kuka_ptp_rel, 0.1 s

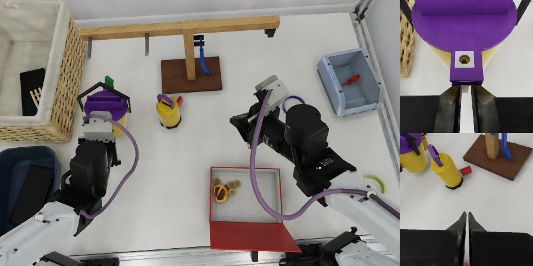R joints 25 74 34 19 -15 9, 323 -102 162, 73 60 -34, 56 -80 -22, 0. L joints -24 78 21 28 -23 -4, 326 229 75, 89 3 -46, -4 -99 -13, 8. Camera 68 -4 811, 33 -1 -94, -7 -100 -1

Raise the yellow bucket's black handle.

L: PTP_REL {A1 -0.01, A2 0.02, A3 -0.02, A4 -0.20, A5 -0.02, A6 -0.01}
L: GRIP(0.0)
